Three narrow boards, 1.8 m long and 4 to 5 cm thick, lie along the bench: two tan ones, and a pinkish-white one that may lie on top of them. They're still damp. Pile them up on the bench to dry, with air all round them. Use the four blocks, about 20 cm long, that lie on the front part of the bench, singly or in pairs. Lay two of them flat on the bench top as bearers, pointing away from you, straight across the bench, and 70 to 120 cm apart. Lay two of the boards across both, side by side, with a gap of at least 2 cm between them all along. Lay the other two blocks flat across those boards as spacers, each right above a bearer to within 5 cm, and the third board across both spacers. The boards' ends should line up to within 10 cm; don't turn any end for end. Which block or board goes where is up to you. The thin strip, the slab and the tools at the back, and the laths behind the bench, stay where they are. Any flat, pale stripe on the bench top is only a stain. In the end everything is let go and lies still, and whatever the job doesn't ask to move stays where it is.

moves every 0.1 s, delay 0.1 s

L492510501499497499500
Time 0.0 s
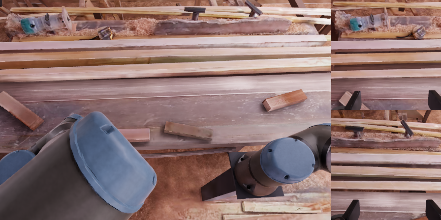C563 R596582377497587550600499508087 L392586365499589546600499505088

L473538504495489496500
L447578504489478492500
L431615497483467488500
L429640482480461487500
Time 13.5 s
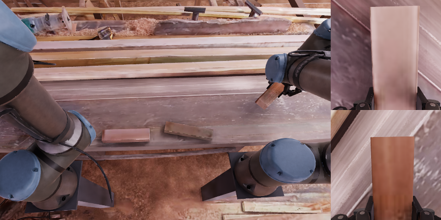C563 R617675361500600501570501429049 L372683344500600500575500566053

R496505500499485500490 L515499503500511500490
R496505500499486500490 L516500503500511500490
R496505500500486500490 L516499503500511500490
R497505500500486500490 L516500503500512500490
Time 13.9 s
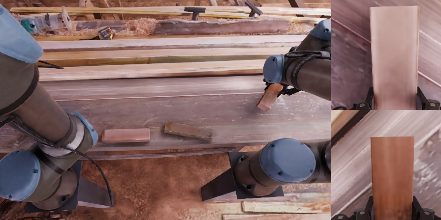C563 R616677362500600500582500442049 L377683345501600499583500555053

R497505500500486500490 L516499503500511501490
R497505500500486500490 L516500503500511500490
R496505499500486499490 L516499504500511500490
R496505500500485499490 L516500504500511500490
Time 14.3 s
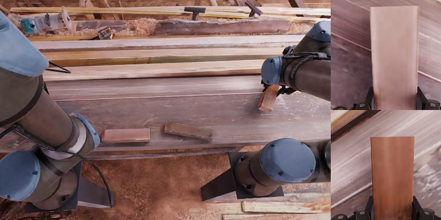C563 R615678362500600501590501455049 L382683346500600499589500545053

R496505500499485500490 L516500504501511500490
R497505500499486500490 L515500503501511500490
R497505500499487500490 L515499503500511500490
R498503500500491500490 L511499502500508501490
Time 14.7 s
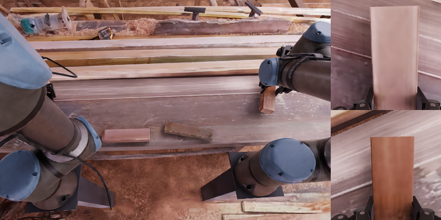C563 R613679362500600500597500474049 L388683348500600500595500531053

R499503500500491500490 L509499502500507501490
R498503499500492500490 L508499502501507500490
R498503499500491500490 L510500503500507500490
R498504499500492500490 L510500502500507500490
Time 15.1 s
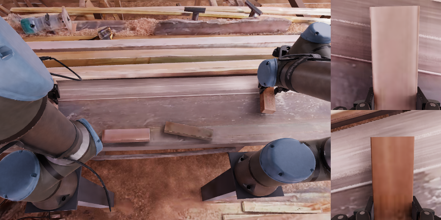C563 R612680363500600500599500483049 L391683348500600500597500523053

R498503500499492500490 L509500502500506500490
R498504500499492500490 L507499502500506500490
R499503500499493500490 L507500502500505500490
R499503500500494500490 L507500502500505500490
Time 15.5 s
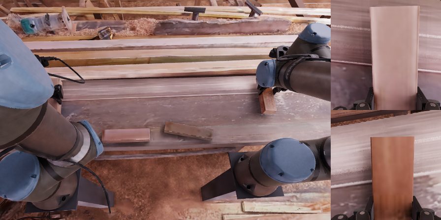C563 R612681363500600500600500494049 L395683349500600500599500515053

R499503499500494500490 L506500502500505500490
R498503499500495500490 L505500502500504500490
R499503499500495500490 L505500501500504500490
R499503499500496499490 L504500501500503500490
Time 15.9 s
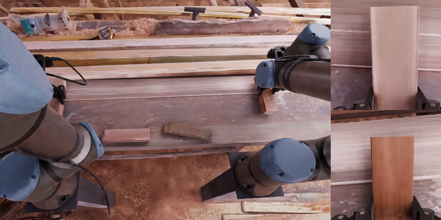C563 R611682363500600500600500500049 L397683349500600499599500510053

R500502499499496499490 L504500502500503500490
R500502499499497500490 L503500501
R500502499 L502501501
R500503499 L500501501501501501490
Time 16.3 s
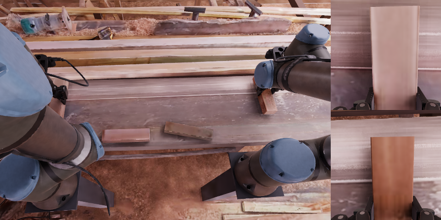C563 R611682363500600500600500504049 L398683349501600499600500508053

R500504499 L501502501
R500504498 L501503500
R500504499500499500490 L501503501
R500504499 L500503500
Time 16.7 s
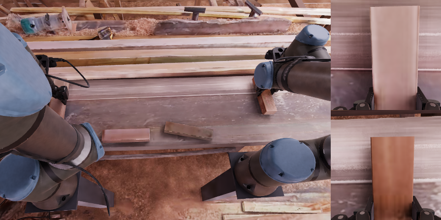C563 R611683363500600500600500504049 L399684349500600500600500507053

R500504499 L500502501500501500490
R500504498 L500502500
R500504499 L500503501
R500504499 L500503501
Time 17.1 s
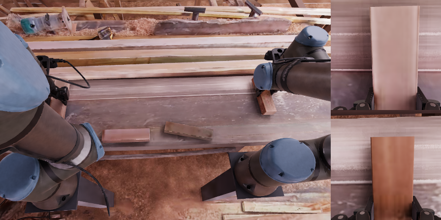C563 R611684363500600501600500505049 L399685350500600500600500506053

R500504499499499499490 L501503500
R500503498
R501503498
R501502498
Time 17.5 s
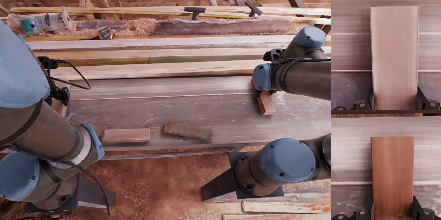C563 R610685363500600500600500506049 L399686349500600500600500506053

R501501499
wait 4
R500501499500500500539 L500500500500501500534
R500500500500500500539 L500500500500501500534
R501490501500503500539 L501490502500504500534
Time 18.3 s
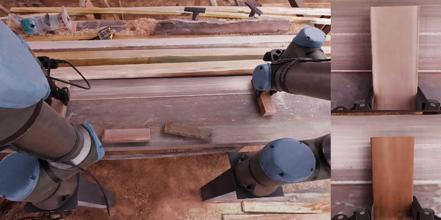C563 R611685363500600500600500506052 L399686350500600500600500506056

R502480503500507500532 L502480503500507500528
R504478506501514500520 L504478506500514500515
R505484508501519501509 L505484508500519500500
R506490509501522501500 L506490509500522500500
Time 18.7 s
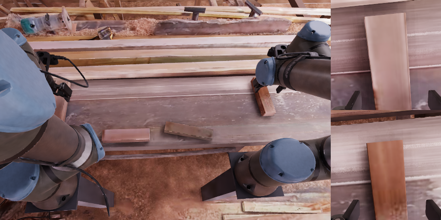C563 R612679364500600500600500492086 L400680351500600500600500491087

R507491510500522501500 L506491509500522500500
R507493509500522500500 L507492509500522500500
R507493509500522500500 L507492510500522500500
R506493509500522500500 L507493509500522500500
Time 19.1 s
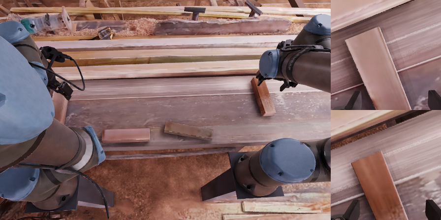C563 R614676368500600500594500465087 L403677354500600500594500465087

R506492509500522500500 L506493509500522500500
R506492509500522500500 L507493509500523500500
R506493509500522500500 L507492509500523500500
R507493510500522500500 L507492509500522500500
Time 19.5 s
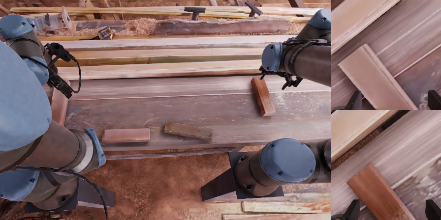C563 R617674371500600500581500441087 L405674358500600500580500440087

R507493509500522500500 L506492509500522500500
R507492509500522500500 L507493509500522500500
R506493509500522500500 L507493509499523500500
R504495506500514500500 L505495506499514500500
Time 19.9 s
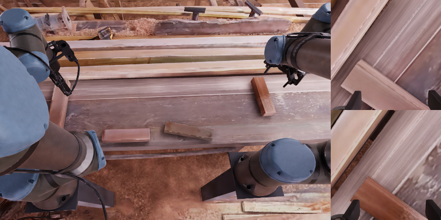C563 R619671374500600500564500423087 L407672360500600500564500423087

R501498502500507500500 L502497503500506500500
hold
hold
hold
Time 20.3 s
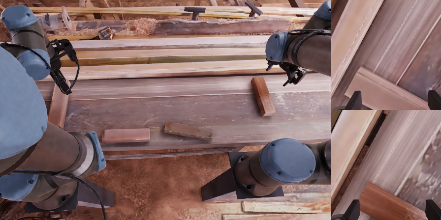C563 R620671375500600500556500417087 L408671362500600500557500418087

L508499517500510500500
L532499554500531500500
L562503587500550500500
L568507580500547500500
